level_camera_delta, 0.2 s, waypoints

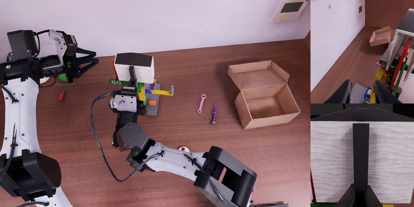R -77 594 382, 12 -15 98, 99 -1 -13, 12. L -195 559 449, 88 24 41, 42 0 -91, 24. Camera 919, -2 88 47, 100 2 0

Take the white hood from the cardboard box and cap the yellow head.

R490499502499500500488 L500500500500500500501
